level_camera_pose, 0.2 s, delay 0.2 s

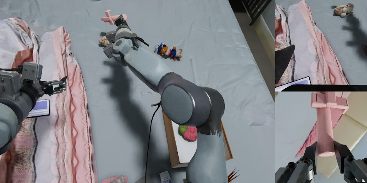R -19 668 735, -7 32 95, -56 -80 23, 27. L -246 587 360, 7 59 80, 100 2 -10, 101. Camera 872, 7 88 46, 100 -8 0
R495667434493532595444420523027 L439647340507559580600502490101

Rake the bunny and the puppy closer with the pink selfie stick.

R495675434494535594441423525000
